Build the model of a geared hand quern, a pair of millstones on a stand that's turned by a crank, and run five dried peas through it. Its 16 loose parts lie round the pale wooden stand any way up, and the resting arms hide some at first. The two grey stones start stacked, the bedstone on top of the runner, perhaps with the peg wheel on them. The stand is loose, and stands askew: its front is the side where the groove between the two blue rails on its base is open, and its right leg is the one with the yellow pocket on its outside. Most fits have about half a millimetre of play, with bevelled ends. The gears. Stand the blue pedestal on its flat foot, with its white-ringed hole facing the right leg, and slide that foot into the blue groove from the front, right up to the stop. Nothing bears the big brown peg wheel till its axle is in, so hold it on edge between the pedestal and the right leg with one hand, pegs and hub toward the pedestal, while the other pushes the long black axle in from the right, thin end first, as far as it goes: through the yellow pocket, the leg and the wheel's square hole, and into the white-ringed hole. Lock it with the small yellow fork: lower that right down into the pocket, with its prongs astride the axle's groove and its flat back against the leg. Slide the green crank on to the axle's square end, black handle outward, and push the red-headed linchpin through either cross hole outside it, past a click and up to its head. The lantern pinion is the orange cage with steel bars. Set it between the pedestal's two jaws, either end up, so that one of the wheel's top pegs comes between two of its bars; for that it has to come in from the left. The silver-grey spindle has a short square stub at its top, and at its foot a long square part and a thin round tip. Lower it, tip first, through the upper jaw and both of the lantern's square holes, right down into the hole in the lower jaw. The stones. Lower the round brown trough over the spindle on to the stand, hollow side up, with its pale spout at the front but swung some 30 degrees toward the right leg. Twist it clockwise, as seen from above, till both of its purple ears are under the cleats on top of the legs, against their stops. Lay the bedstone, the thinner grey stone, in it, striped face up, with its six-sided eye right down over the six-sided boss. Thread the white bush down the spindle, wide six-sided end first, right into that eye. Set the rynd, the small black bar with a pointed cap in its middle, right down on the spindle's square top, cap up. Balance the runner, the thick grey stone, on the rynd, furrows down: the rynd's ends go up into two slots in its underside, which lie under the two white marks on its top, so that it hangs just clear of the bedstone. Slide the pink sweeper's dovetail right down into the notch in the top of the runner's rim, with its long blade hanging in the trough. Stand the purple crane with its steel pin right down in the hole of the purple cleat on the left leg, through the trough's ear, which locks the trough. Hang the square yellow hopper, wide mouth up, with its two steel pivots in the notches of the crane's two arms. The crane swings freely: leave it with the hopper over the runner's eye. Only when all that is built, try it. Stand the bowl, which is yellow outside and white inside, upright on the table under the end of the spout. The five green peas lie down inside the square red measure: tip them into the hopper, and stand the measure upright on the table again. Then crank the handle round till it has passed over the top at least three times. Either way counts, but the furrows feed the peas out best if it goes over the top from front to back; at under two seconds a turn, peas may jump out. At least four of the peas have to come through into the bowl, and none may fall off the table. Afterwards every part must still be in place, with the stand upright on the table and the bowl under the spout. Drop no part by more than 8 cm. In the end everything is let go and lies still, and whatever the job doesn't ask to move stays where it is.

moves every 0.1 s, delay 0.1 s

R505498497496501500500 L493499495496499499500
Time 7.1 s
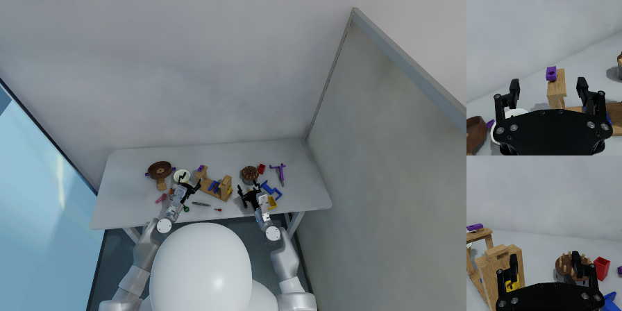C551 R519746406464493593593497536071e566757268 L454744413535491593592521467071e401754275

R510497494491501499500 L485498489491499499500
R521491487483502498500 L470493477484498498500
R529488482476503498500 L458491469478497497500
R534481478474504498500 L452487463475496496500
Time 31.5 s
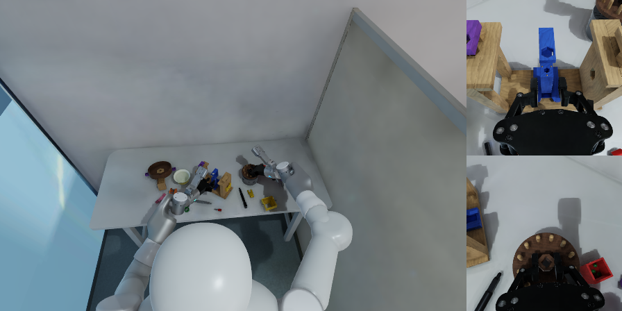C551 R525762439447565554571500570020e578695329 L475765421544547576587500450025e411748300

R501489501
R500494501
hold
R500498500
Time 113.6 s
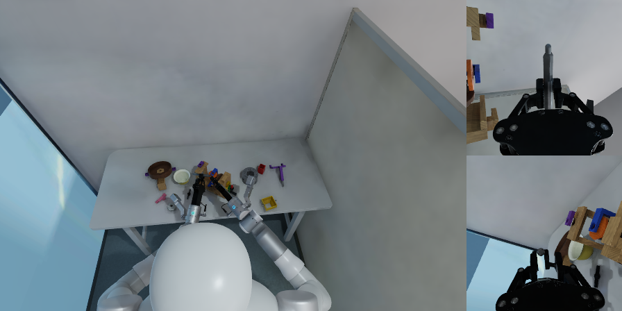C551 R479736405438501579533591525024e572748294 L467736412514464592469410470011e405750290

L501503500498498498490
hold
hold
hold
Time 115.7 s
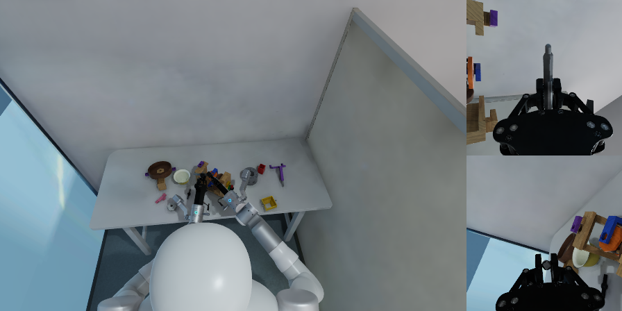C551 R474735412436500577532591526012e567747301 L467736412512466593468410471011e410753289

R499500499500500500489
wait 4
L500500500500500500514
L500500500500500500508
L500500500500500500505
hold
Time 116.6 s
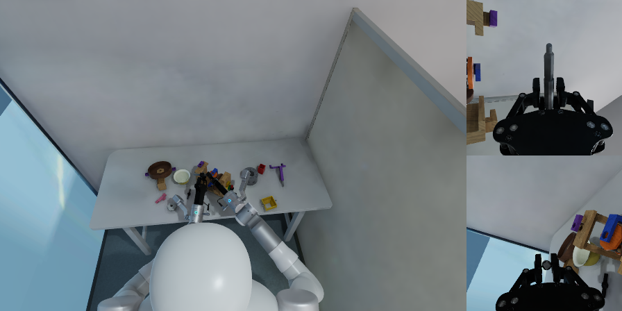C551 R473735411436500577532591526012e567747301 L467736412512465593468410471019e409753289

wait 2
L499501497
L499502494
L494507487500501501500e499507481
L490511482500502503500e493507474
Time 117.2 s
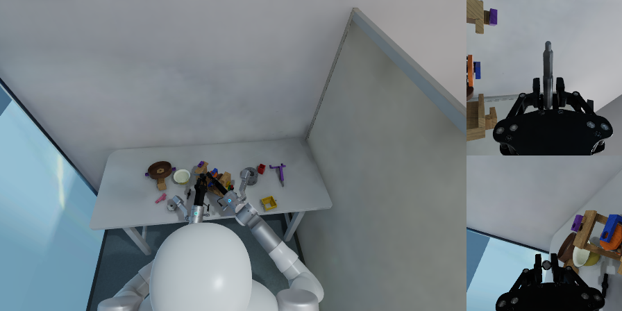C551 R473735412436500577532591526012e567747301 L467737408513465593468410470019e405752285

R502500502499500496490 L473519486497506509500
R503499504498500491490 L462521492497510516500
R504494508496499482490 L446522500498513523500
R503493511494498475490 L443524504497516527500e443465492
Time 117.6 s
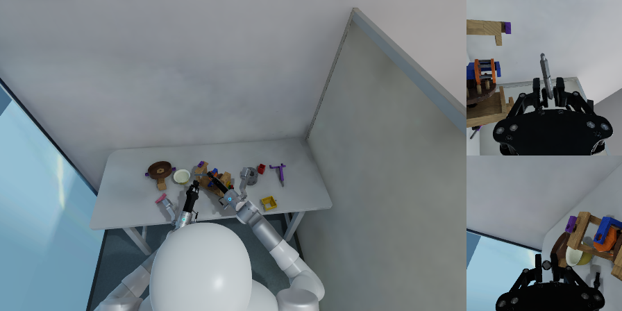C551 R474737413437514576546586521012e567743306 L456745404534473590482404478019e393748279

R504489515494497472490 L439521508498514527500e454465496
R503490517494497470490 L441520508498512525500
R502491519494497469490 L456515507498509519500
R499492519494497469490 L469508506499506513500
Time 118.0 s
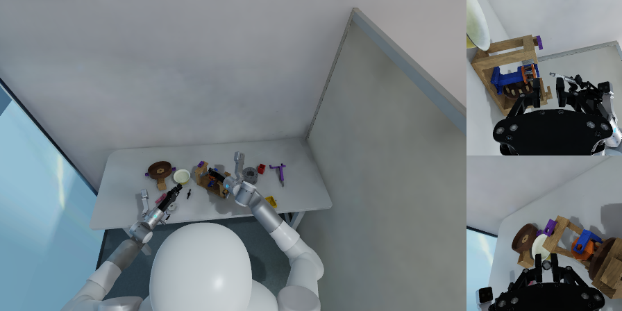C551 R476735419448548570578560517012e564730320 L434753406556493582512402483019e377736278

R500493519495498469490 L487504502499503506500
R500494517495497469490 L493501502
R500497515496498470490
R501497514497499472490e460461518
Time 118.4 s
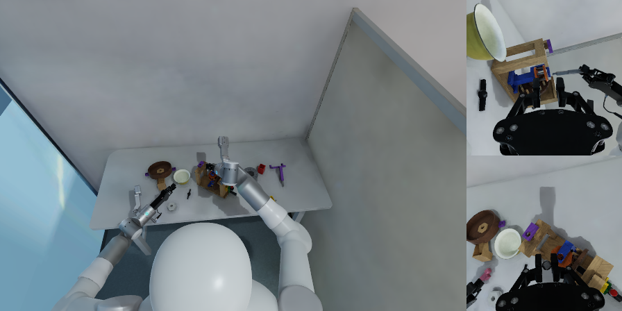C551 R476735426476573564597516518012e550712333 L431754407559496581516403484019e375733279

R501499509498499479490
R501498507499500486490
R502500504500501493490
R500499502e500491502
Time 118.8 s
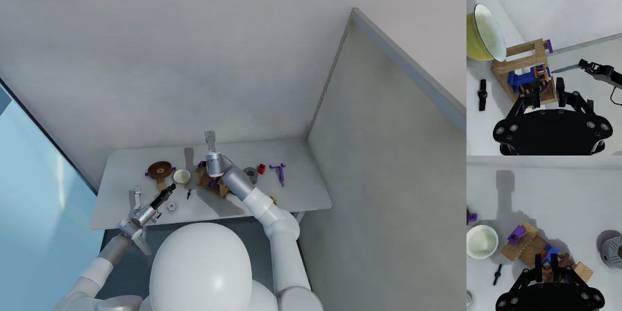C551 R476734428488577563598500518012e541705336 L431754407559496581516403484019e374732279

R502500501e503494501
R503498502
R502499501
R502499501
